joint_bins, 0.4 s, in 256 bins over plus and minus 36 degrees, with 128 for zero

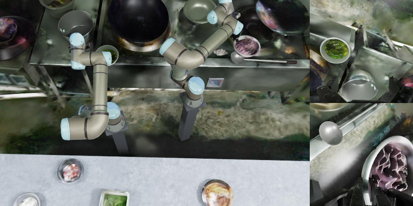R joints 27 -106 105 -92 -121 175, 170 -651 381, -44 -29 -85, -73 -44 53, 12. L joints 73 -126 112 -104 -81 -14, 377 374 444, 50 2 -87, -1 100 2, 88. Camera -880 293 1920, 44 -15 -89, -32 -95 0

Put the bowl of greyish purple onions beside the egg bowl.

156 120 125 148 123 148 0 128 128 128 128 128 128 255
